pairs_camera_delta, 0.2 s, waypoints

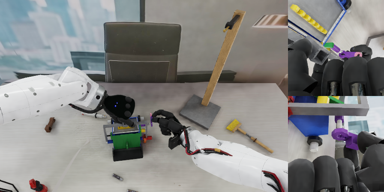R 38 86 724, -90 -42 -13, 11 6 -99, 10, tips -10 -138 187, -4 -152 186, -19 -117 104, -8 -115 99, 5 -116 88. L -72 103 677, -1 70 72, 99 -8 9, 16, tips -13 142 197, -10 162 189, -13 122 113, 1 121 103, 13 122 90. Camera 695, 0 -69 -73

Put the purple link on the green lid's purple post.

R: position x=-2 y=+0 z=+1 rotation rx=-0.5 ry=+0.3 rz=+0.3 grip=-10 thumb thumb_x=+0 thumb_y=+0 thumb_z=+0 index index_x=+0 index_y=+0 index_z=+0 ring ring_x=+0 ring_y=+0 ring_z=+0 | L: position x=+2 y=+1 z=-1 rotation rx=-0.1 ry=+0.1 rz=+0.4 grip=-16 thumb thumb_x=-1 thumb_y=+1 thumb_z=+0 index index_x=+0 index_y=+1 index_z=+1
